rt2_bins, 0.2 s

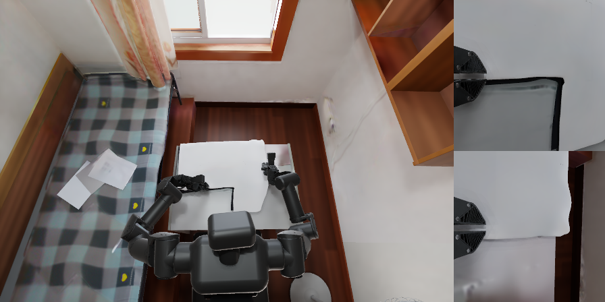R 530 -265 28, 58 3 -81, 3 -100 -1, 9. L 375 138 33, 2 -58 -82, -100 -3 -1, 9. Camera 49 3 1367, 40 0 -92, -1 -100 0

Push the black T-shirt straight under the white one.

0 132 129 129 129 128 130 255 130 128 128 128 128 129 255
